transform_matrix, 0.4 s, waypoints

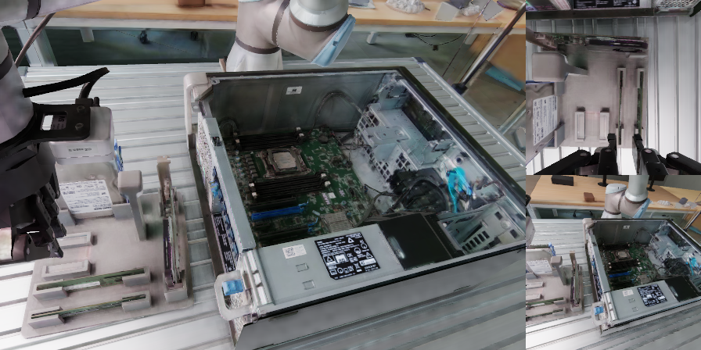R 503 -395 149, 0 0 -100, 100 -5 0, 19. Camera 724 -273 496, -59 30 -75, 29 95 15
matrix: 0.046 0.999 -0.001 0.503 0.999 -0.046 0.003 -0.395 0.003 -0.001 -1.000 0.149; gripper: 0.019

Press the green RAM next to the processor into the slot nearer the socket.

matrix: 0.046 0.999 -0.001 0.504 0.999 -0.046 0.005 -0.395 0.005 -0.001 -1.000 0.097; gripper: 0.018
